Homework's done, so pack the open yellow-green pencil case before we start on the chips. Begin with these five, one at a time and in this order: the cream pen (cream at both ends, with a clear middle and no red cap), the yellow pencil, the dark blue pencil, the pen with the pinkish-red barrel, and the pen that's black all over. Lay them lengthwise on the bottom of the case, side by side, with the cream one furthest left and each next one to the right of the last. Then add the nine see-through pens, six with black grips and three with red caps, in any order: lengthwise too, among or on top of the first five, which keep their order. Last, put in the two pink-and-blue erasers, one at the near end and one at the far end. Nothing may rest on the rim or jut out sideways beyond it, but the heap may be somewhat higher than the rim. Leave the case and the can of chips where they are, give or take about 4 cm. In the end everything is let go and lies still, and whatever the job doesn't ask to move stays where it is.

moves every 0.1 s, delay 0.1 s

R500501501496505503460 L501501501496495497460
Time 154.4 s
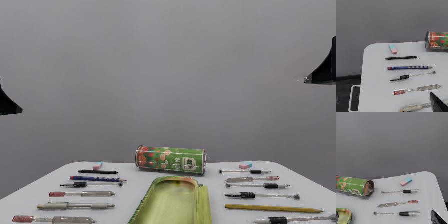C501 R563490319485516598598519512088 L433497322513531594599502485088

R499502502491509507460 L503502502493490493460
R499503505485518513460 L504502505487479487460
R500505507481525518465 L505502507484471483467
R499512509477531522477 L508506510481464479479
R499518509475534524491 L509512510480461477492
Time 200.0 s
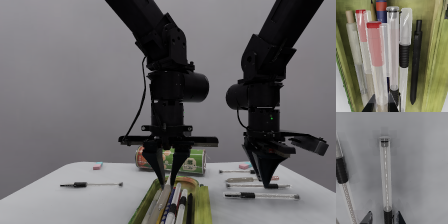C501 R549536342500600501491502400023 L501533328500600498598500482010

L501498502
L501498501
L501498501
hold
hold
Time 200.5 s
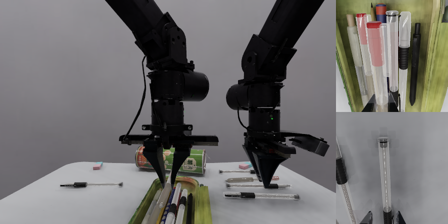C501 R549536342500600501491501400023 L501532328500600499598499482010

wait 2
R500509500 L500507499
R500518501 L499514499
R499522501 L499517500500501501506
R499520501 L499519499
R499513502 L499515499
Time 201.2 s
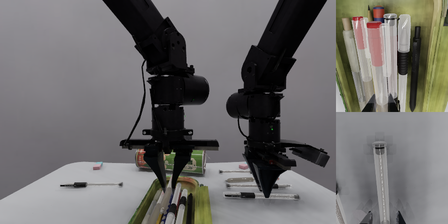C501 R549542342500600501491501400023 L501536329501600500598499481011

R499507501 L499510499
R499505501500500500477 L499507499499500500514
R499504501500501500477 L499506498
R500504504501500500489 L499506498
R499503504502500500491 L499505498499500501494
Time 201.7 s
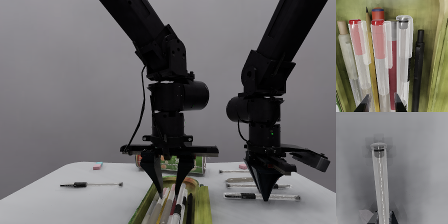C501 R549543341500600500491500400010 L501537329501600500598499481024

R499503503502500500491 L499505498499500501493
R499503503502500500491 L499503498499500500495
R500503504 L500502499
R500503504
R500503503
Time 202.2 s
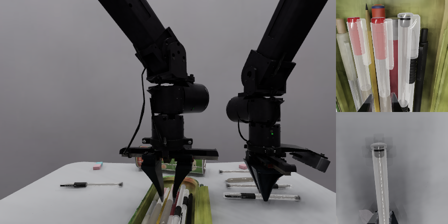C501 R549543341500600500490500400011 L501538329500600500598500481017

R500489503 L500492499
R500475503 L500483499
R498464502501497499491 L497477501500496500506
R496461500500493499491 L496473504501492500506
R487473494500480499491 L484480510500477500500
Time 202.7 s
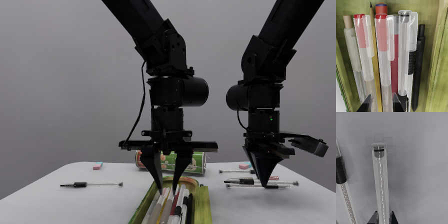C501 R548533342499600502493502400011 L501533329500600499599500484022

R480484490500470498491 L473487516500465500500
R467493487500460498491 L458493524500453500500
R460496487500455499491 L450496529500448500500
R456498486501453499491 L448497532500446499500
R457500485501453499491 L448497533501445499500
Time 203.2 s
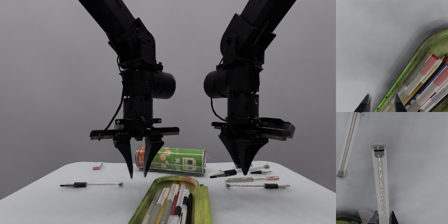C501 R532529336499600501549501413011 L482530340500600499587501550022

R457501485501453498491 L448499532501445499500
R457502486501452498491 L449502531501445499500
R462505488501455498491 L455508527501449499500
R468506489501459498491 L461513524500453499500
R479506493501470498491 L474514516500466499500
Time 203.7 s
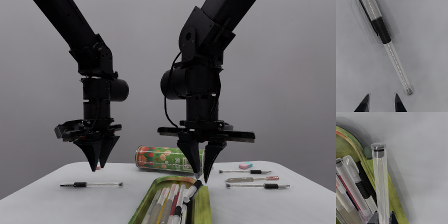C501 R513531329499600500593501464011 L458533354500600500523500597022

R485504496501479499491 L483511511500476499500
R493502499501489499491 L494505506500488499500
R498500501501495499491 L499502502500494499500
hold
R500500502
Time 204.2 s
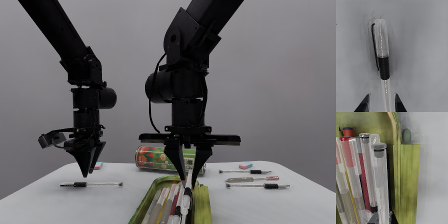C501 R509532328499600500598501481011 L454536357501600500503500600022

hold
hold
hold
hold
hold
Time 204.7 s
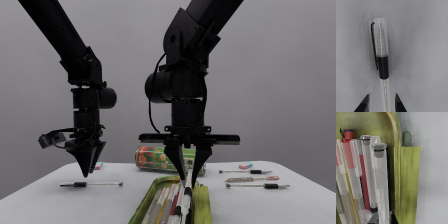C501 R509532328500600501598500482011 L454536357501600500502500600022

hold
R499507500 L500509500
R499514501 L500518500
R499517501500499501506 L500522501
R499516501 L500523501
R499510501 L500515502
R499505501 L500509501
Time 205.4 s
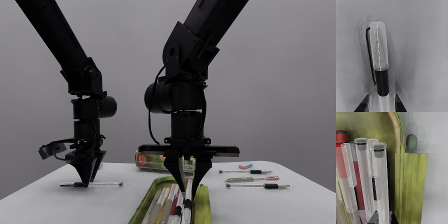C501 R509538328500600501599500483011 L454543357501600500502500600022

R500502500500500501514 L500505501500500501478
L500505501500500501478
L499504498499500501489
R500501500500501500494 L499504498499500501491
R500501500500501500493 L499505498499501501491
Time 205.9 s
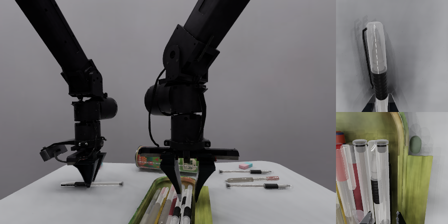C501 R509538328500600501599501483021 L454543358501600501502499600010

R500501500500501500495 L499504498499501501491
L499504498
L499504498
L499504498
R500492500 L499490498
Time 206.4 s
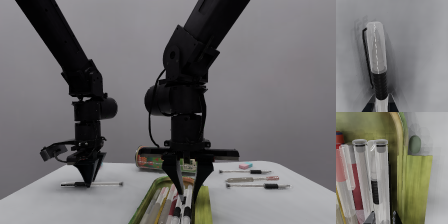C501 R509538328500600501599500483017 L454543358501600501502499600010

R500483500 L499476498
R503476502500503500506 L501465497499504500491
R504473504500506501506 L504458500501508500491
R515480509500518501500 L514469493501522500491
R525488513500529501500 L522481485501535500491
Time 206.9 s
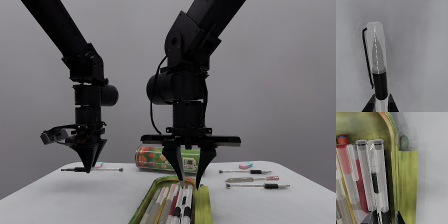C501 R511531330500600501597500474022 L456531356501600500512500599010

R537493519500538501500 L533491477501547501491
R546496525499543501500 L540494474501552501491
R549496527500544501500 L544496473502555500491
R549496527500544501500 L544496474502555500491
R548499527500544501500 L544497475502555500491
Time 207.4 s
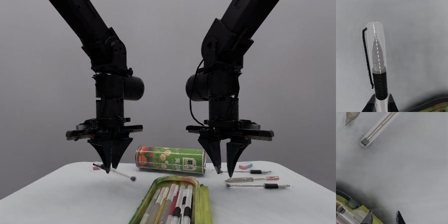C501 R533530341501600500561500421022 L475530342500600498579501562010

R548502527500545502500 L545498475503555500491
R543508524500542501500 L540501478502551500491
R537514521500538501500 L534504482502547500491
R523513515500527501500 L523504490502534500491
R515510511501519501500 L516503495502524500491
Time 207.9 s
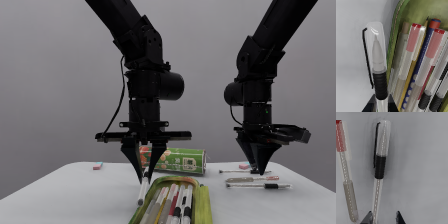C501 R553535352501600500504500400022 L493532330500600498600500492010

R505504506501510501500 L508500501502513500491
R500501503501504501500 L503499503502506500491
L501498504
L501498504
L501498504
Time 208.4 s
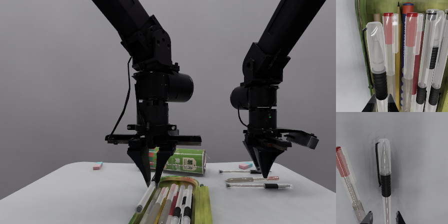C501 R555536353501600501495501400022 L494532330500600498598500482010

L501498504
L501498503
L501499502
L500499501
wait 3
R500509500 L500505501
R500518500 L500511501
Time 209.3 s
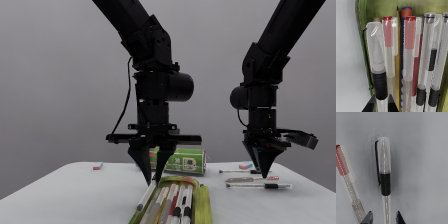C501 R554536353500600502495502400022 L495532331500600500598500481010

R500523500 L500514500500499500507
R500522501 L499516499
R500514502 L499511499
R501508501 L499507499
R501505501500500500478 L499505499500500500514
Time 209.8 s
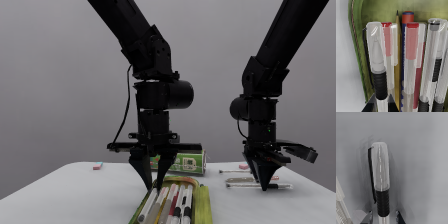C501 R554543353500600501495501400022 L495536331501600500598499481011

R500505501500500500478 L499504499
R501505503501500500489 L499503498
R500503502501500500490 L499502498499500501494
R500503502501500500490 L498503498499500501493
R501503502501500500490 L499502498499500501495
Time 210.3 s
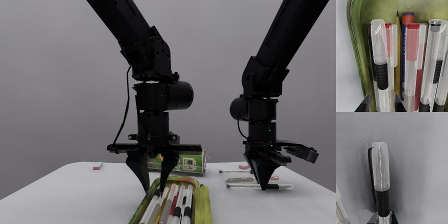C501 R554543352500600500495500400011 L495537331501600501598499481018

R501503502 L499501499
R501503502
R501503503
R501489502 L500491500
R501475502 L500483500
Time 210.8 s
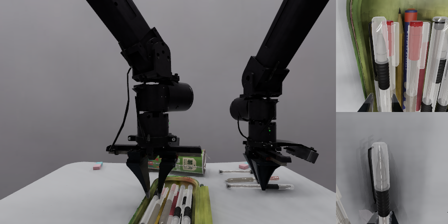C501 R554543352500600500495500400011 L494537331500600500598500481017

R499464501501498500490 L497477502500496499507
R497460500501495500490 L495474504501493499507
R487473492500484499490 L481480511501480498540
R479484487499475499490 L468487517501468498538
R467493482500467499490 L452494529501457497525
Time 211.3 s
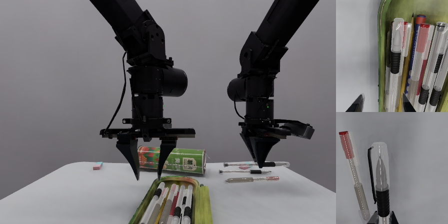C501 R549529351500600501511501401011 L488529334500600500600500502054

R461497478500464499490 L446497537501453496506
R457498478501462499491 L447497546502451496500
R457498479502462499491 L451497550502451496500
R458498480502462499491 L458498555502451496500
R458498480502462499491 L459500556500451496500
